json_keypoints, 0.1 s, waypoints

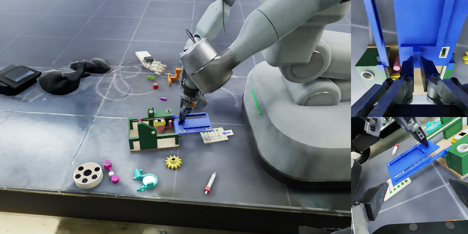R 270 -160 107, 8 92 -39, 90 -24 -37, 92. L 331 -23 83, 23 3 -97, -11 99 0, 10. Camera 368 863 873, -1 -76 -65, -100 2 0
{"right": {"points": [260.3, -269.8, 153.8, 219.8, -146.5, 127.3, 320.4, -173.4, 85.7]}, "left": {"points": [303.4, -26.9, 199.7, 329.7, -8.4, 83.1, 333.0, -38.3, 83.0]}}

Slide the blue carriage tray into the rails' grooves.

{"right": {"points": [260.2, -270.0, 153.5, 220.3, -146.3, 127.5, 320.7, -173.6, 85.7]}, "left": {"points": [330.7, -22.7, 198.3, 360.8, -9.2, 82.5, 363.3, -29.1, 82.6]}}
